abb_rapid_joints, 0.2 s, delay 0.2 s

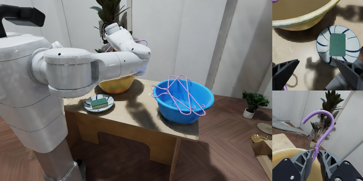R joints -10 -69 18 -73 58 31 -4, 683 64 388, 78 53 -32, 62 -70 35, 14. L joints -2 -21 15 -121 -102 49 22, 402 165 161, 34 -27 -90, -62 -78 0, 78. Camera -286 -516 637, 79 33 -51, 38 -92 0
T_ROB_R: MoveAbsJ [-9.7,-68.9,17.5,-73.3,57.8,31.4,-4.4], vmax, fine, tool0;
T_ROB_R: g_MoveTo 14.3;
T_ROB_L: MoveAbsJ [-1.6,-20.6,15.2,-121.1,-101.9,49.5,22.0], vmax, fine, tool0;
T_ROB_L: g_MoveTo 77.9;

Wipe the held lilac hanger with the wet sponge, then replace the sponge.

T_ROB_R: MoveAbsJ [-12.2,-70.7,26.1,-72.1,70.0,35.2,-5.4], vmax, fine, tool0;
T_ROB_R: g_MoveTo 0.0;
T_ROB_L: MoveAbsJ [-1.1,-27.3,19.2,-121.3,-105.0,44.8,27.5], vmax, fine, tool0;
T_ROB_L: g_MoveTo 78.8;
